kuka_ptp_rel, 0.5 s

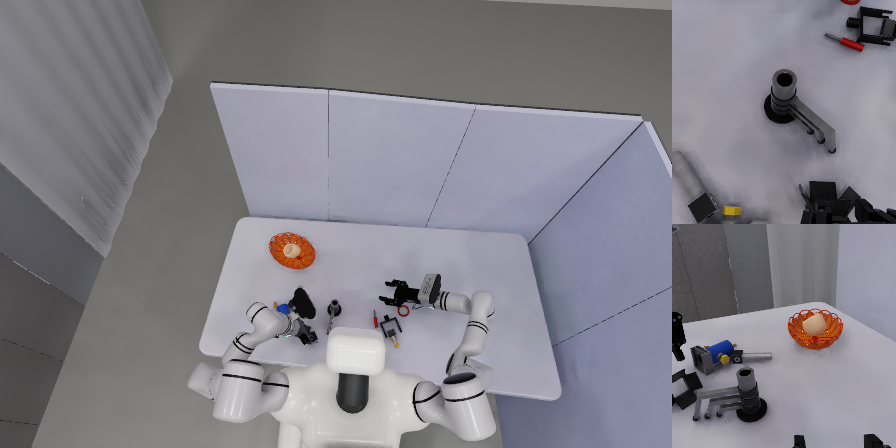R joints 26 116 -53 -50 -113 -88 81, 384 -122 106, 29 81 -51, 93 -36 -4, 52. L joints -7 -109 107 123 142 98 -161, 234 133 84, 16 -29 -94, -84 -54 2, 28. Camera -119 42 1399, 50 1 -86, 6 -100 2

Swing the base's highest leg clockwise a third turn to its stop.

R: PTP_REL {A1 -6.17, A2 7.46, A3 -15.03, A4 -30.09, A5 -14.37, A6 -0.29, A7 40.39}
R: GRIP(0.0)
L: PTP_REL {A1 -9.87, A2 -9.63, A3 0.63, A4 -10.32, A5 6.13, A6 -0.95, A7 -22.62}
L: GRIP(0.0)
